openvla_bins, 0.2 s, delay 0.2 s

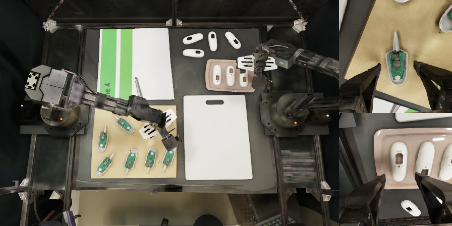R 335 -173 981, 0 22 97, -100 -4 1, 51. L -45 58 973, 1 22 97, -82 56 -12, 57. Camera 986, 0 -22 -98

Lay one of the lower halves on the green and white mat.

128 128 128 128 128 128 193 128 128 128 128 128 128 209
